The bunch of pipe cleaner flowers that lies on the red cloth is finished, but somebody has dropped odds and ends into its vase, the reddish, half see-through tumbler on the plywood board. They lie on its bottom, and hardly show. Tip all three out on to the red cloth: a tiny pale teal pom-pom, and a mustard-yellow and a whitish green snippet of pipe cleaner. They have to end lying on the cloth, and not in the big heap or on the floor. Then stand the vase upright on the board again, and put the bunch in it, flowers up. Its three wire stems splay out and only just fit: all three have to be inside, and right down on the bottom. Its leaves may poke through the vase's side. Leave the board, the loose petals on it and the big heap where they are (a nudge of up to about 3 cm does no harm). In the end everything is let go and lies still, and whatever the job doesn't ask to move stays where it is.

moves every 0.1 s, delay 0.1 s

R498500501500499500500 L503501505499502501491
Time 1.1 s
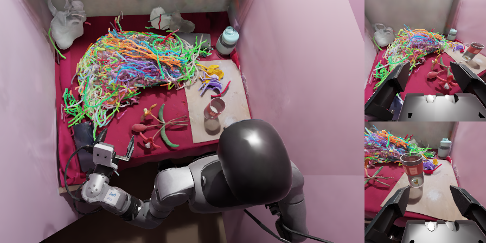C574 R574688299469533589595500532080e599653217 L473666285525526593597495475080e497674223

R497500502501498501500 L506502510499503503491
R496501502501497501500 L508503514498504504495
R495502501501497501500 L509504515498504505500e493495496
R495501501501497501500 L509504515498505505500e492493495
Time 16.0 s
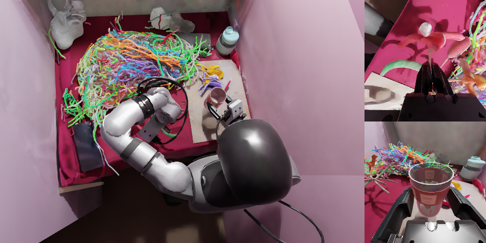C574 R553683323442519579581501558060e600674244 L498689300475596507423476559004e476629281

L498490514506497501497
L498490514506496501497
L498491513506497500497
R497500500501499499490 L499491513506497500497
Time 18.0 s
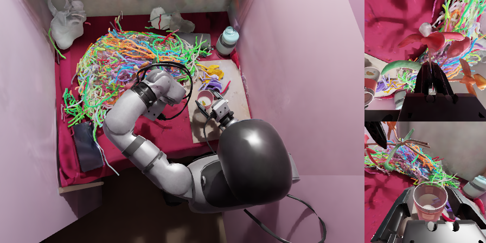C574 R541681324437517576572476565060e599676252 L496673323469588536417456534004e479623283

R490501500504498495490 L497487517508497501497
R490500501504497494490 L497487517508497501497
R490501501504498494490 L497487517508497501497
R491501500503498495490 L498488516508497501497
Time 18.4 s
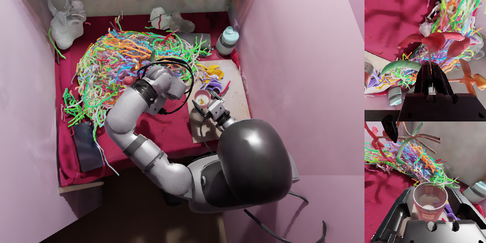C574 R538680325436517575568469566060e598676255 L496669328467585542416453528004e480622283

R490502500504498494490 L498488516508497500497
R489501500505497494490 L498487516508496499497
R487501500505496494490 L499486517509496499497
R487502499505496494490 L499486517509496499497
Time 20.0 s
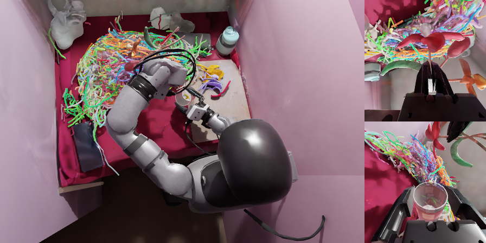C574 R520683323422516561541440568060e594676268 L497659340472578556405468498004e480622283

R482503496507491495490 L503494502505494489497
R483503496507491496490 L503494502505494490497
R482503496507491496490 L503494502505494490497
R482503496506492496490 L504494502505494490497
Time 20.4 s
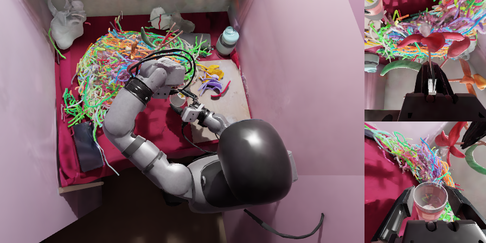C574 R515684322417516554532434568060e593675272 L498658340477579557403479490004e479622282

R483503496506492496490 L503494502504494490497
R485503496506493496490 L502494502504495491497
R488502498505494496490 L501495502504496493497
R492500499524493487490 L503494502505494489497
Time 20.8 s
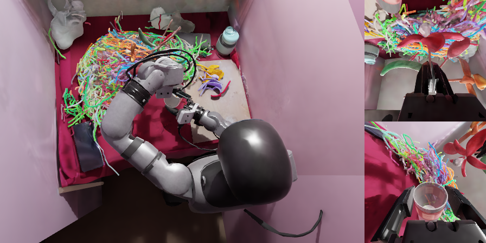C574 R510685321414516548523429566060e591674276 L499657340481579559402489483004e477623280

R496499500543492477490 L505492503507491484497
R498498500557491471490 L506490503508489480497
R500497502559492471490 L507489503509489480497
R500495503542495481490 L506490503507493486497
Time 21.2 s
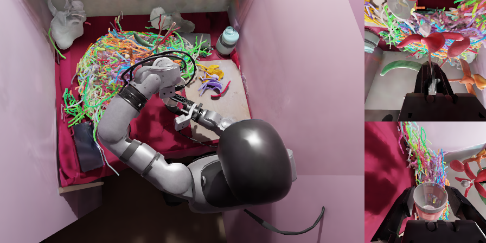C574 R509687320413518546490403520060e592672281 L501656340489578562405509471004e475624278

R499497503528497488490 L505490503507493487497
R499498504519499493490 L505490503506493487497
R501499506517499494490 L504491503506492487497
R501499507516500494490 L504491503506493488497
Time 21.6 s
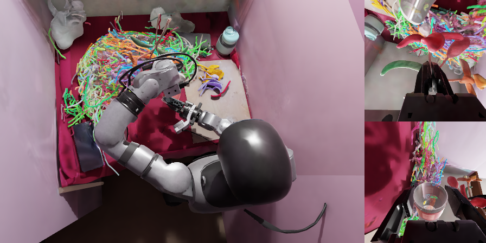C574 R508688319413518545477403493060e592670284 L503654341495576565410524464004e474626277

R501499506515500494490 L503491503507493488497
R501499507516500494490 L503491503507493487497
R500498506513500496490 L503491503506494490497
R501498507513500496490 L503491503506494490497
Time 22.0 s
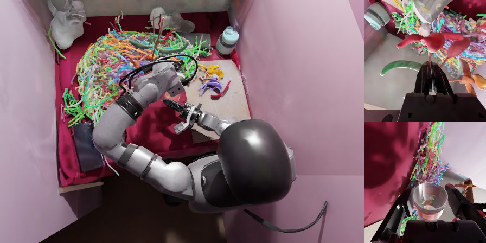C574 R509689319413518545470407479060e592669284 L504653341499573568417537459004e473627275

R501497507514500496490 L503491503506494490497
R500497507516499495490 L503491503506493488497
R500497507513500496490 L501491503505495490497
R500497507513500496490 L501491502506494490497
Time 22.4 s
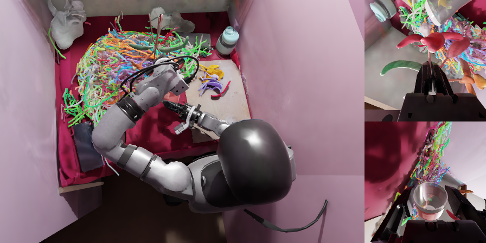C574 R509691319413519545464412467060e592669285 L505651341503570571425548455004e472628275

R500497507514500496490 L501491502506494490497
R500497507516500495490 L502490503507493488497
R500496506513500496490 L502490503506494490497
R499494506509500499490 L500492503505496494497
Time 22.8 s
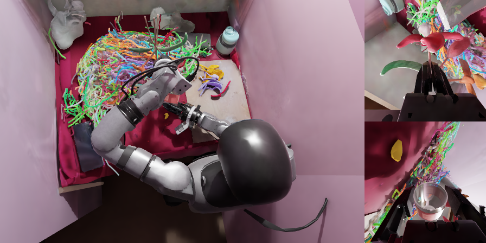C574 R509692319413518545460420456060e592669286 L507650341506567574435559452004e472629274

R500493507506501500490 L499493502503498498497
R500493508504502501490 L499495502
R499492506504502502490 L498496502
R499492507503502502490 L499495502
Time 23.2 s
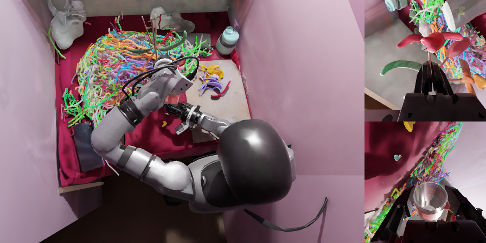C574 R509692319413518546459421454060e591669286 L507650342506566575437560452004e471629274

R500493506503501501490 L499496501
R501496504 L499497501
R501497502 L499498501
R500499501
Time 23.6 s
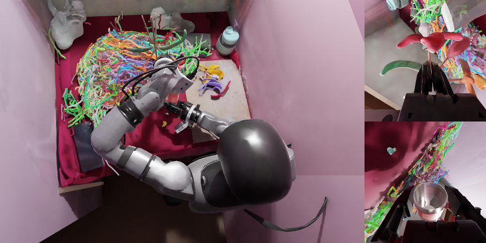C574 R509691320413516547460422452060e591669286 L507649342506565576437561453004e472629274

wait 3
R500493500493503504490 L507494499501504507497
R500485499486506508490 L515488499502508513497
R500480498480509511490 L520486498502511516497
R500479498480509512490 L520489497501510516497
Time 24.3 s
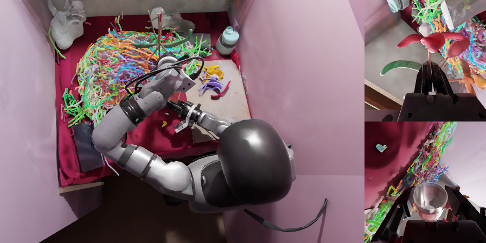C574 R509687320415515550463414464060e592669285 L511644342506563578427555461004e473627276

R500480499481508512490 L515492498500507511497
R499481498482507511490 L513494498499505506497
R499485497485505508490 L507498499498503502497
R500486497485506510490 L506499498496502495497
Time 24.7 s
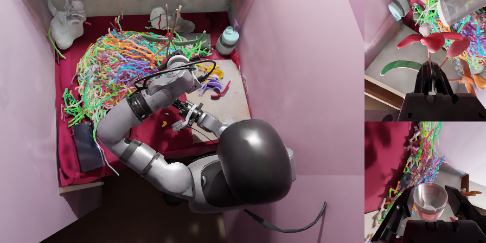C574 R509680321418515555472405485060e592671282 L515641341505563578419548467004e475625279

R502486497483506512490 L506499498495500490497
R506487498482507515490 L507499499494499484497
R509488498482506516490 L505500499493497481497
R512491498484506517490 L504501499492497479497
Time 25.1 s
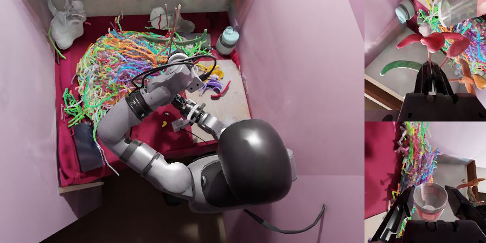C574 R511677321421514560487401505060e592673278 L517641341514566574427557463004e475626279

R513491498486505518490 L503500499493497479497
R508494498490503513490 L502500499495498485497
R508494498490502513490 L503500499495498485497
R510495497489502515490 L503500499494498484497
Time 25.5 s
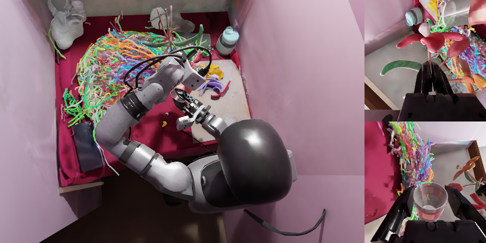C574 R516675322424509565504402519060e593675273 L518641341525567570440568457004e474627278

R508496496491502513490 L502500499495498486497
R508495496491502514490 L502499499495497485497
R509494496489502515490 L503500499494497483497
R507495495490501513490 L503500499495498486497
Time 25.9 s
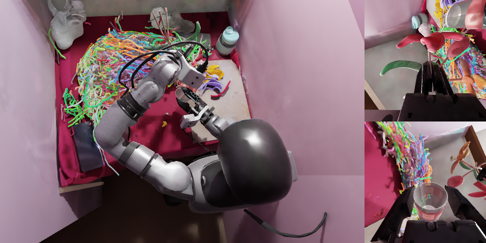C574 R521674323427505569521407529060e595676269 L518641341534566567455574450004e473629277

R507493495490501514490 L503499499495498485497
R509494495490502516490 L503499499495498484497e499511500
R507495495491501513490 L502500499495498486497e499511500
R507494496491502514490 L503498499495498485497
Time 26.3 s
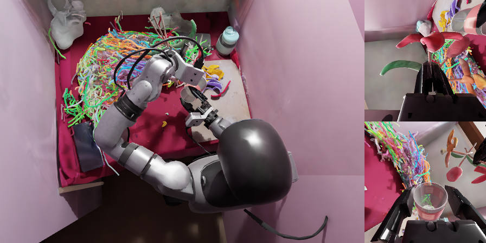C574 R526673323431503572536415538060e596676264 L518641341543563564469577445004e473631276

R508493495489502516490 L504497498495498483497
R506495495490501514490 L504499498495498486497
R506494495490501515490 L504498498495498485497
R508495495488501516490 L504498499495498483497
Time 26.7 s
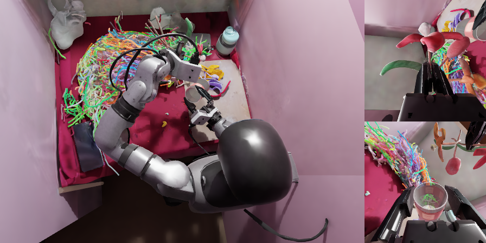C574 R529672324435501576549424543060e597677260 L519641341550559563484578440004e472634276

R506496494489500513490 L503499499495499486497
R506496495489499513490 L504498499495499485497
R507498495486499514490 L505498498495498483497
R504500494488498512490 L505500498495499486497
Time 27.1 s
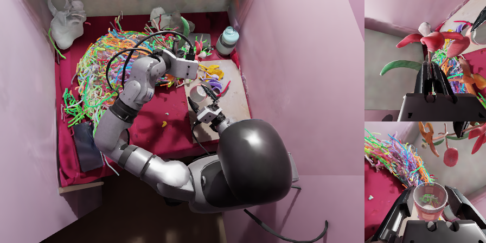C574 R534673324438503578561439550060e597677257 L519641341559553561500576435004e472636275

R504500495487498512490 L505498498495499485497
R506502495485497513490 L505497498495499483497
R504501494487497512490 L504499498496499486497
R505502495486497512490 L504497498496499485497
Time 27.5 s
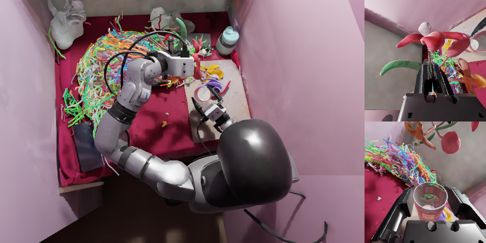C574 R538674325439507579569455557060e597676254 L519641341565546561515571431004e471639274

R506503495484497513490 L505497498495498483497
R504502494486497511490 L505498498495499486497
R504502494486497512490 L505497497495499486497
R505502494484497513490 L506497497495500484497
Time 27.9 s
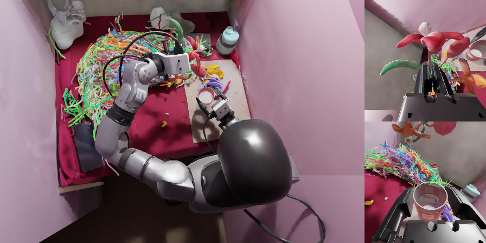C574 R542675325438512578573472562060e598676252 L520640341569538561528564428004e471642273

R504502495487497511490 L506499497495500486497e503513500
R503502495488497511490 L508497496494500485497e504514501
R503505494488497511490 L507496496493499483497
R502508494488497510490 L510497493491500481497
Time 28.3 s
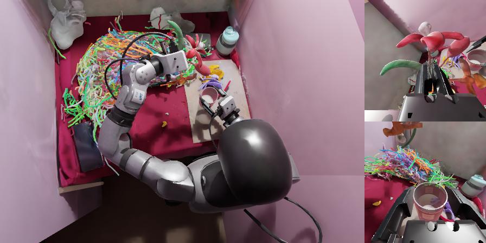C574 R546677325438516576576490564060e597676250 L520640341574530561541552425004e472646273

R500508494491497509490 L512496492490501480497
R497510494494497506490 L515496491489502480497
R495511494497497504490 L516496490488503480497
R493506494499497503490 L518496489487503481497
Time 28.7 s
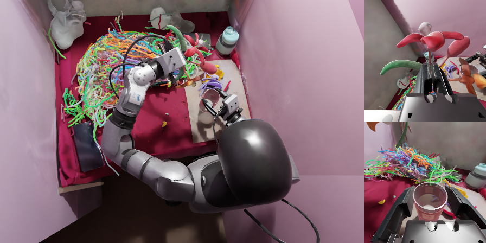C574 R548681326437519575577498564060e597676249 L524639339579519559552531420004e474650273

R492502493499497503490 L518496488487504481497
R491499492500496503521 L519497487486504481497
R492499493500496503521 L519497487486504481497
R495495490500499503516 L517497488489504485497
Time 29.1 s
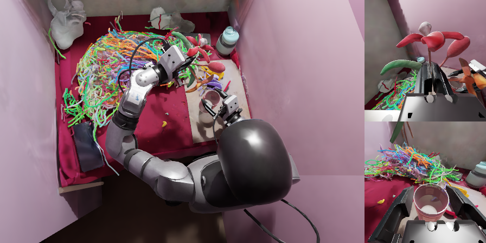C574 R548681326437518575576499564078e597676248 L528638337582510556556506417004e475653273

R498491488500501503500 L514498490491504488497
R502485488501503503500 L512498491493504490497
R503485490502504503500 L512499491493504490497
R506489490502505503500 L512499491494504491497
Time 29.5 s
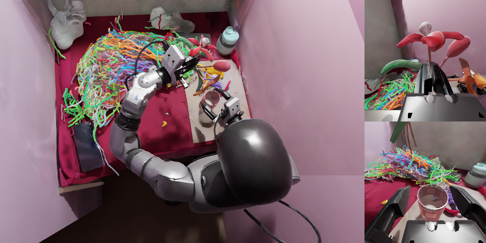C574 R549678323439516578579500562079e597675245 L531637335584504554555491417004e477656274

R509492490502505502500 L513498491494504491497
R510492490502505502500 L513498490494504491497
R511491490502506503500 L513499490494504491497
R508493492502505503500 L511499491495504493497
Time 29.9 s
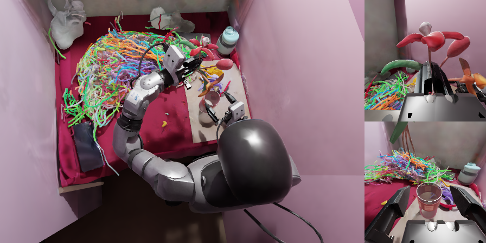C574 R554676320446515582583500555079e597673239 L533637335584499555553479418004e479658274

R508495492502504502500 L511499491496504494497
R510497492502504502500 L511500491496504495497
R512498491502505502500 L513500490496504494497
R513498492502506502500 L513500490496504494497e509509502
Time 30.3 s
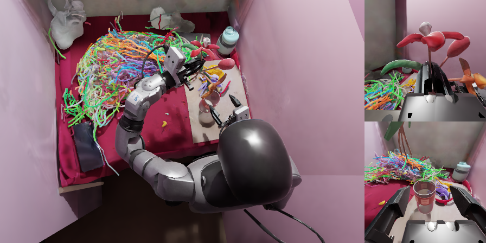C574 R558676318451513586587500549079e597671234 L534637334584496555552472419004e480660274

R513499492502506502500 L513499490496504494497
R513500492501506502500 L512499490496504495497
R513501492501505502500 L512501490497504496497
R512501492501505501500 L514502489498504496497
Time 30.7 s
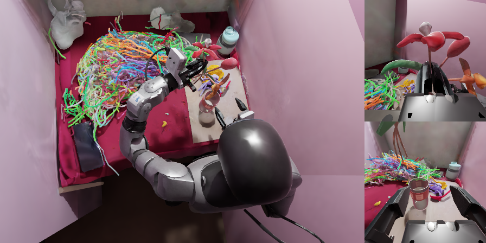C574 R563676316458511590591500542079e596668229 L536637333584494555549465420004e483663274

R513502491501505501500 L515502488498504496497
R513502491501505502500 L516501488498504496497
R513503491501505502500 L516500488498504496497
R512502492501505502500 L515500489499504497497
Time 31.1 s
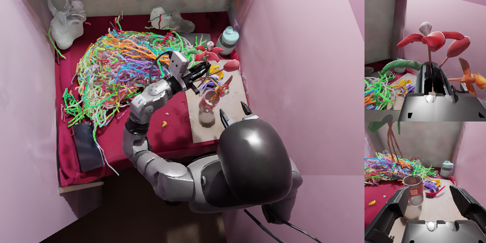C574 R569677313464510593593499536079e596665225 L539638331583492555548461421004e484665273

R510502492500504502500 L515500489499504497497
R509502493500503502500 L515502488499504498497
R508503493500503502500 L516503488499505498497
R508503493500503502500 L516502488500505499497
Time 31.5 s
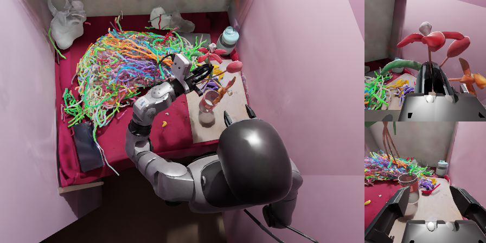C574 R573678312469509594595499532079e595664223 L541638330583491555547459422004e486667273

R507503493500503502500 L516502488500504499497
R506502494500502502500 L514502489500504499497
R505502494500502503500e503495497 L514502489500504499497
R505502494 L513502490500504499497
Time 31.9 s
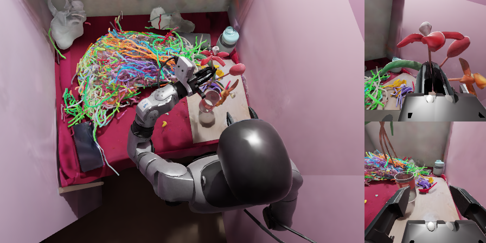C574 R575679311472508596596499528079e595662222 L543639329583491555547458422004e487668272

R504503494499501502500 L513502489501504499497
R503503495499502502500 L512502490501504500497
R504503495 L512501490500504500497
R504502495 L513501490500504499497
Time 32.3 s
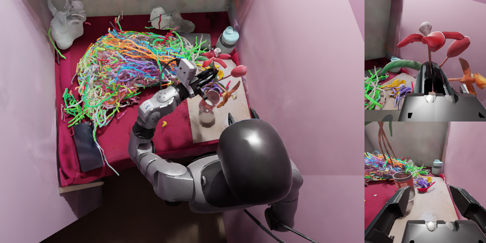C574 R577679310473508596596499527079e596662221 L544640328583491555547459422004e488669272

R504502494499502502500 L513501489500504499497
R504503494 L513501489500505499497
R504503494 L512501490500504500497
R505503494499501502500 L513502490500504499497
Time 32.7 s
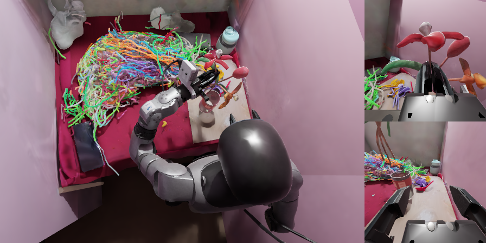C574 R579680309476508597597499524079e595661221 L545640327583491555547458422004e489670272

R504503494499502502500 L513502489500504499497
R503503494 L513502489500504499497
R502502495 L511500490501504500497
R501501496 L510500491501504499497
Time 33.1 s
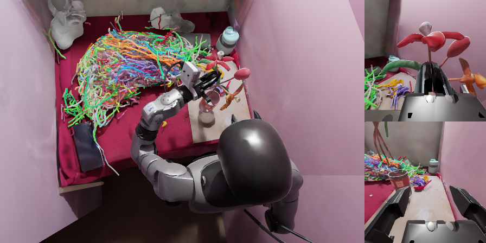C574 R581680308478508597597499522079e595661220 L547641326583490555547458422004e489670271

R499501496 L509500492500504499497
R498501496 L508499492500504499497
R498501496 L509499491500505500497
R498501496 L509499491500505499497
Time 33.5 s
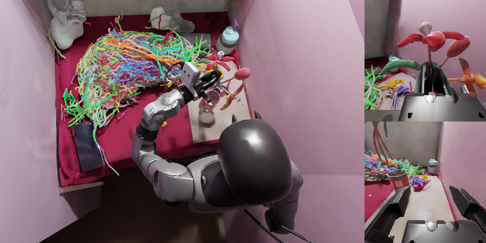C574 R581681308478508597598499522079e595660220 L547641326583490555546458422004e489671271

R498500498 L507499492501504500497
R498500499 L505499495
L502500497
hold
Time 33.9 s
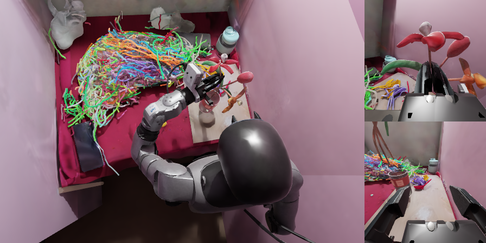C574 R580681308477508597597501523079e595660220 L549641324585490552544458420004e490671271

hold
hold
hold
L504504502500501499497
L508509503500502499497
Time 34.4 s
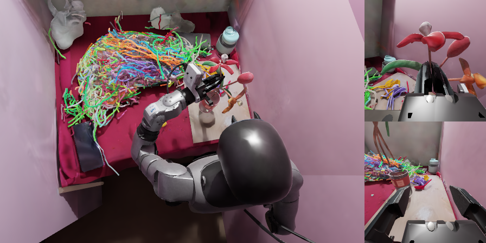C574 R580681308477508597597501523079e595660220 L549640324585489551543458420004e490671271

L508510505
L504512504
L502512502
L501513500
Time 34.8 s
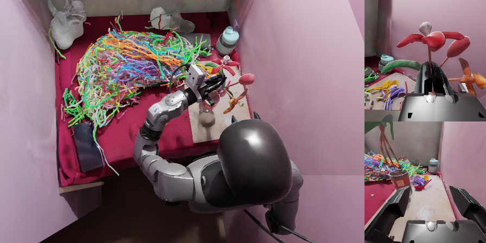C574 R580681308477508597597501523079e595660220 L551644325586489550541458419004e491672270

L502512499
L503509497
L504506495
L504504495
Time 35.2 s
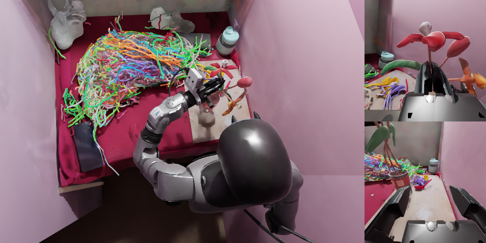C574 R580681308477508597597501523079e595660220 L552648324586489550542457420004e491674267

L504504495
L503506497
L502508499
L499511502499500499497
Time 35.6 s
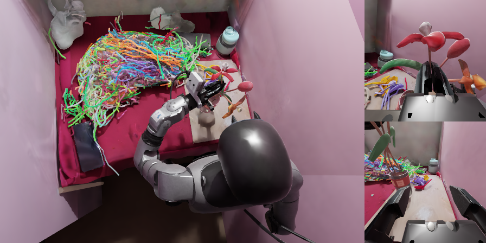C574 R580681308477508597597501523079e595660220 L553650323586489550542458420004e492675265

L496514505497500498497
L496511505
L497511505498500498497
L498513505497500498497
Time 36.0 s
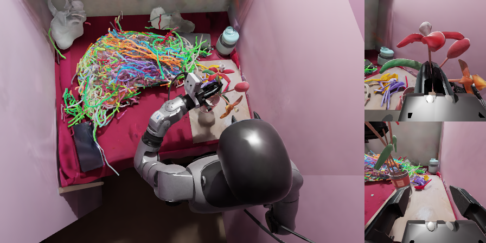C574 R580681308477508597597501523079e595660220 L551654324586488550540454421004e492676264

L497516506496500498497
L498516505496500498497
L498516505496500498497
L498517505496500497497
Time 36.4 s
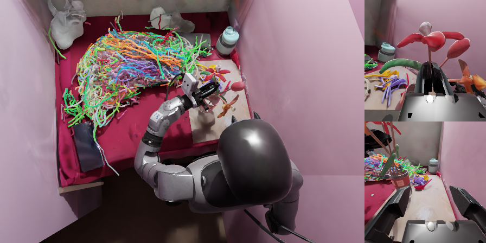C574 R580681308477508597597501523079e595660220 L550659326585489551539449423004e492676263

L499513504497500498497
L498514504497500498497
L499513503497500498497
L499515503496500498497
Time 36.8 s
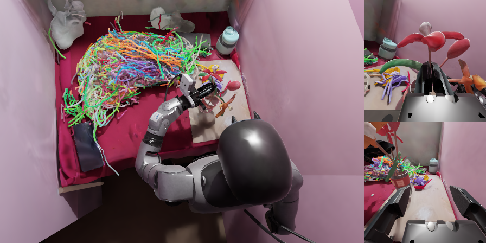C574 R580681308477508597597501523079e595660220 L549664327585488552538445426004e493677262

L499513503497500498497
L499512503497500498497
L499511502497500498497
L500510502
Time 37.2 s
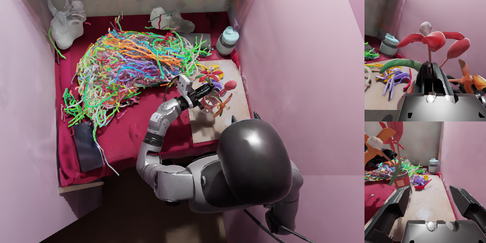C574 R580681308477508597597501523079e595660220 L548668329584488553537441428004e494677261

L501509501498501499497
L501508502
L501507501498501499497
L501505501
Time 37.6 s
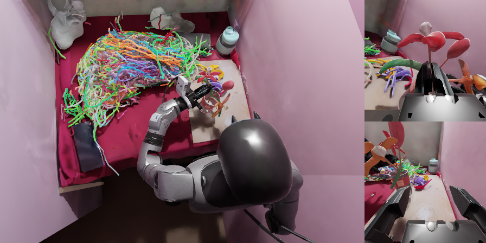C574 R580681308477508597597501523079e595660220 L548672329584489553536439430004e495678261

L501504501
L501504501499500499497
L501504501
L501504501499500499497
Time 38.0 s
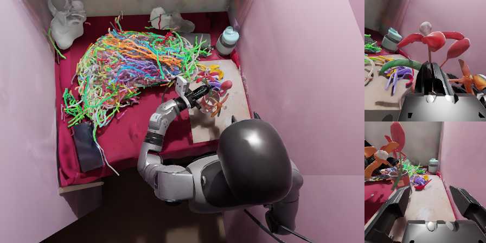C574 R580681308477508597597501523079e595660220 L548673330584489553536437431004e495678261

L501505501
L502505501499501499497
L502505501
L502504501499501499497
